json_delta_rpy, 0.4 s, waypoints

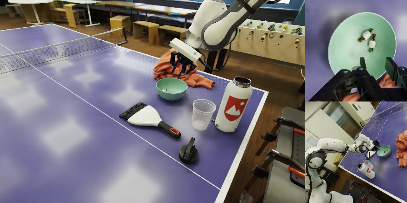R 685 -90 144, 34 5 -94, 94 3 34, 38. Camera 328 588 506, 48 -65 -58, -79 -61 2

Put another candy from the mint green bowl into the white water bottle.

{"arm": {"position": {"x": 28.1, "y": -4.1, "z": -43.0}, "rotation": {"roll": 0.7, "pitch": -0.3, "yaw": -2.8}}}
